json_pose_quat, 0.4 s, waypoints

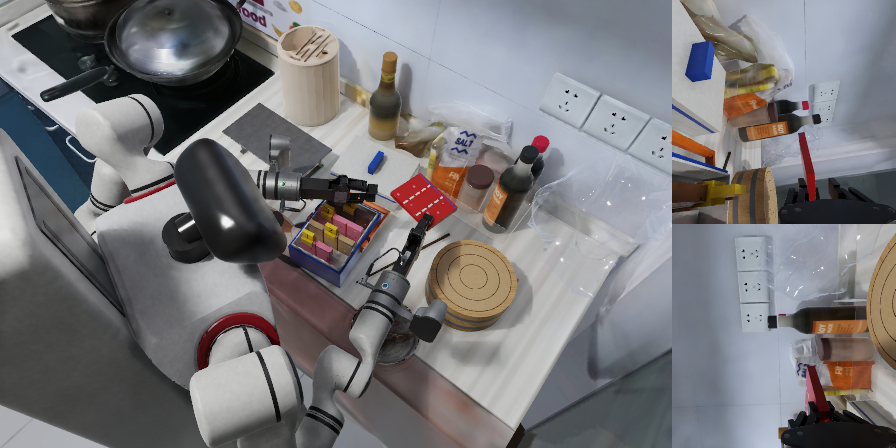R 412 -42 178, 85 52 0, 0 0 -100, 12. L 355 69 182, 83 -55 -6, -4 -17 99, 30. Camera 9 -397 978, 27 46 -84, 86 -50 0
{"right": {"position": [0.412, -0.042, 0.178], "rotation": [0.617, -0.616, 0.347, -0.345], "gripper": 0.012}, "left": {"position": [0.355, 0.069, 0.182], "rotation": [0.575, 0.667, 0.293, 0.372], "gripper": 0.030}}

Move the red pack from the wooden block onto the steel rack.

{"right": {"position": [0.413, -0.043, 0.179], "rotation": [0.615, -0.619, 0.347, -0.344], "gripper": 0.000}, "left": {"position": [0.364, 0.065, 0.180], "rotation": [0.615, 0.615, 0.349, 0.348]}}
